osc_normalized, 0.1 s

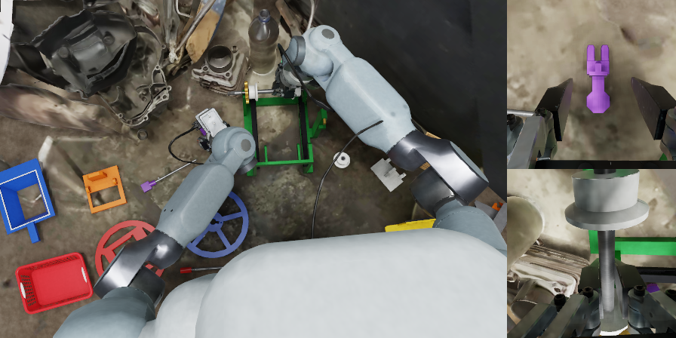R 545 -48 151, 13 26 -96, -99 3 -13, 12. L 475 143 60, 42 25 -87, 52 -85 1, 51. Camera 104 48 1194, 22 -2 -98, -9 -100 0

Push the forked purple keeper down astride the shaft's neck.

[0.003, 0.001, -0.001, 0.000, 0.000, 0.000, 1.00, 0.000, 0.000, 0.000, 0.000, 0.000, 0.000, 0.01]
